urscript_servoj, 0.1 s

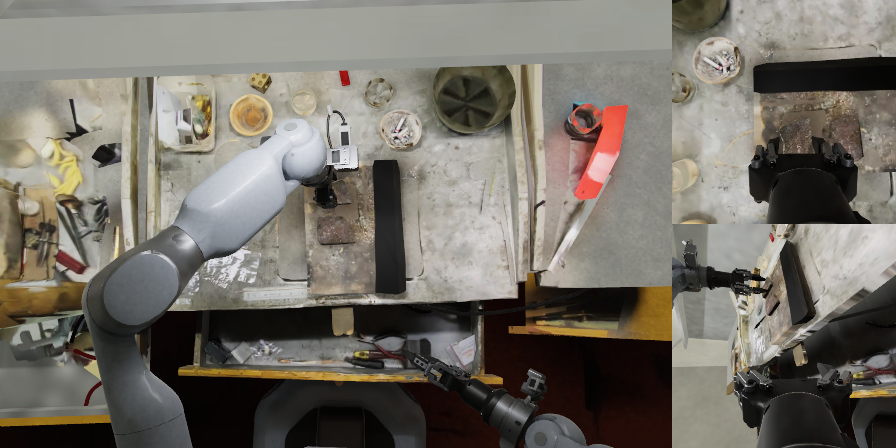R joints -81 -14 -12 135 130 7 -24, 258 -132 99, 47 73 -50, -11 -51 -85, 89. L joints 143 74 -85 -62 -55 31 51, 593 30 52, 0 -21 -98, -100 -5 0, 54. Camera 307 18 1215, 18 1 -98, 2 -100 0
servoj([-1.4189, -0.2516, -0.2152, 2.3549, 2.2609, 0.1204, -0.4272]) # right
rq_move(1) # right
servoj([2.4923, 1.2892, -1.4911, -1.0781, -0.9573, 0.5378, 0.8941]) # left
rq_move(102) # left

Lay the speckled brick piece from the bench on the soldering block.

servoj([2.5108, 1.2920, -1.4904, -1.0621, -0.9563, 0.5339, 0.8817]) # left
rq_move(219) # left
